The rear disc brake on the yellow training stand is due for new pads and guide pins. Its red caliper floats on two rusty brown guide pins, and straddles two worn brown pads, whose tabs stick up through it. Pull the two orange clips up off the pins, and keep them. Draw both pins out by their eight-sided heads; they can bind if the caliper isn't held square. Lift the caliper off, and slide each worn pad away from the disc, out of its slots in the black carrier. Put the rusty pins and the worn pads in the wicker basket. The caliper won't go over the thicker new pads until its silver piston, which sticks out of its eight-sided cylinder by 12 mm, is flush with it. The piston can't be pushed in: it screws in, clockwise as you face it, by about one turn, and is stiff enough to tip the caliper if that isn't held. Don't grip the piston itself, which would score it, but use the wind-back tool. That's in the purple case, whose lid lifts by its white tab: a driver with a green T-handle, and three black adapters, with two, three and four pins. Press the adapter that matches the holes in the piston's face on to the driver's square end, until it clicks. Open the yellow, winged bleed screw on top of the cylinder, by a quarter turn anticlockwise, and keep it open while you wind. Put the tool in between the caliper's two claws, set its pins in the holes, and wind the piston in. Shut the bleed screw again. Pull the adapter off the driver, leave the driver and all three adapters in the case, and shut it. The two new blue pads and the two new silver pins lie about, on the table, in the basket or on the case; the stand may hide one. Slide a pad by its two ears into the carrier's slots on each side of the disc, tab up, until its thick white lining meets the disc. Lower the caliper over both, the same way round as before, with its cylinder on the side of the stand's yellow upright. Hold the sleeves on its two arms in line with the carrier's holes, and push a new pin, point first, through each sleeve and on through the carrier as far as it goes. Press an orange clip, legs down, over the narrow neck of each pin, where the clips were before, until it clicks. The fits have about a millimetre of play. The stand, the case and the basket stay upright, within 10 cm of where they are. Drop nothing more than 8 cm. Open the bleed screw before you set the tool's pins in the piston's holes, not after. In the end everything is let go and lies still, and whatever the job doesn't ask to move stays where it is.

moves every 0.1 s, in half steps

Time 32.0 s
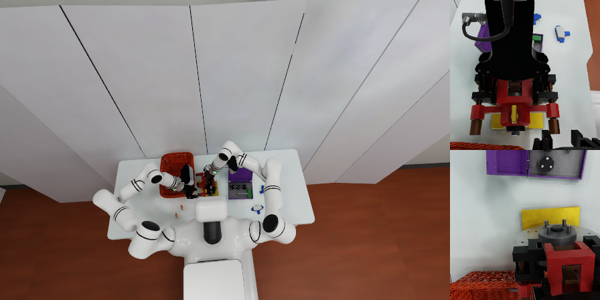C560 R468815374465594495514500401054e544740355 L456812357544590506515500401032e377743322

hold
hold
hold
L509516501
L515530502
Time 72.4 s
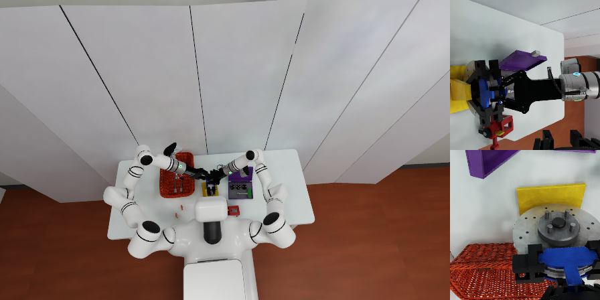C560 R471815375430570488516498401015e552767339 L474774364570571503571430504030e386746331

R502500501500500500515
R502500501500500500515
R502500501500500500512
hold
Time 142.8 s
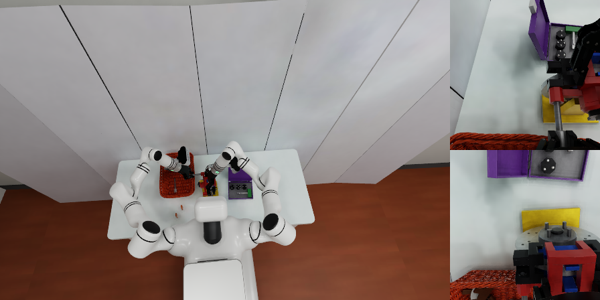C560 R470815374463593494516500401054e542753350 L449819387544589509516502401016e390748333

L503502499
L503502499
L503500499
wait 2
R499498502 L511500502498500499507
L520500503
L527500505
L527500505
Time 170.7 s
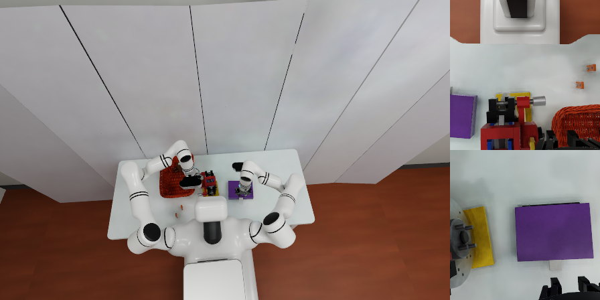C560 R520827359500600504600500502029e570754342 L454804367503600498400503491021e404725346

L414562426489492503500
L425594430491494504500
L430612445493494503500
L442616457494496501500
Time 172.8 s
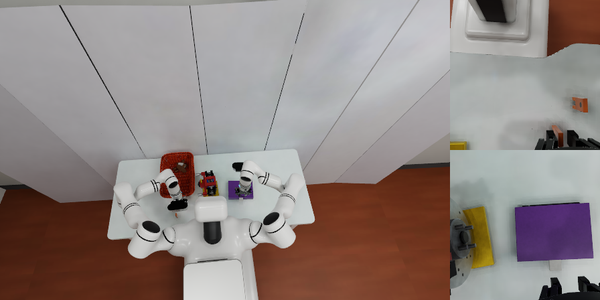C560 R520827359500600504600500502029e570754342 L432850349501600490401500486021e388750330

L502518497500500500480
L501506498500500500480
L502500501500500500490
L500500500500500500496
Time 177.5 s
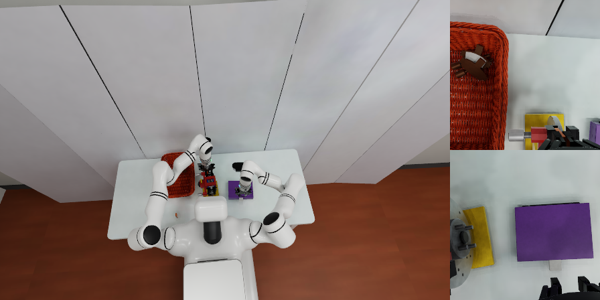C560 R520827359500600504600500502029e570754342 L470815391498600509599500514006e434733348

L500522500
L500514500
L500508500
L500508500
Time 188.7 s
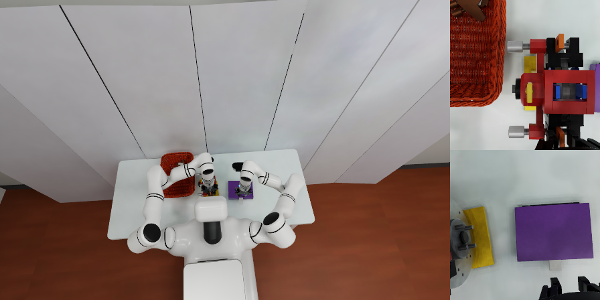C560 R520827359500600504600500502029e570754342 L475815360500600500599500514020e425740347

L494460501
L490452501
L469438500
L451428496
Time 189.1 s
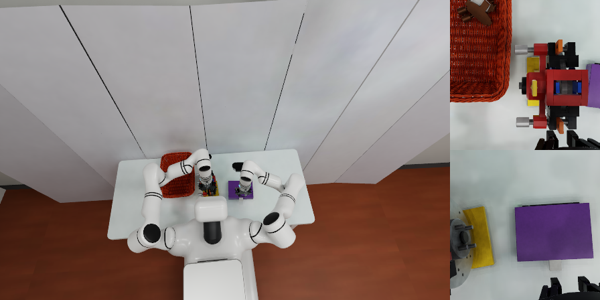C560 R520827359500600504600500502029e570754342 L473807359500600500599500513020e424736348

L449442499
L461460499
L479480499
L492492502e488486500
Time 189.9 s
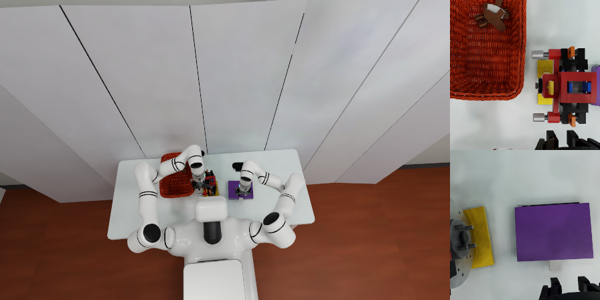C560 R520827359500600504600500502029e570754342 L465798359500600500599500514020e417731348

hold
hold
hold
hold
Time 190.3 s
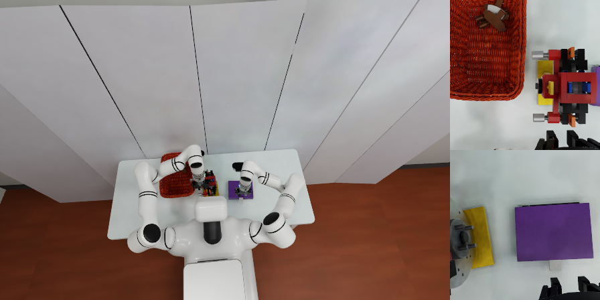C560 R520827359500600504600500502029e570754342 L465798359500600500599500514020e417730348

hold
hold
hold
hold
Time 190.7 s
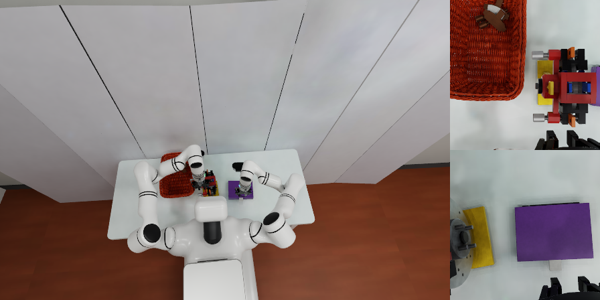C560 R520827359500600504600500502029e570754342 L465798359500600500599500514020e417730348

hold
hold
hold
hold
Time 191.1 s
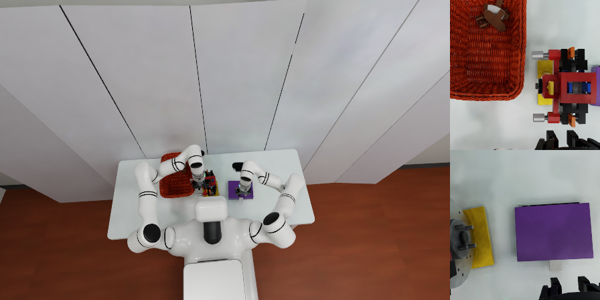C560 R520827359500600504600500502029e570754342 L465798359500600500599500514020e417730348

done
